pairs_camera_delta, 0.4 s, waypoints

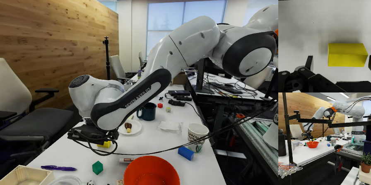R -161 230 639, 9 78 62, -97 -7 23, 88. Camera 460, 1 -94 -33

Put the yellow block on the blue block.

position x=-9 y=+6 z=+6 rotation rx=+0.0 ry=+1.0 rz=+1.6
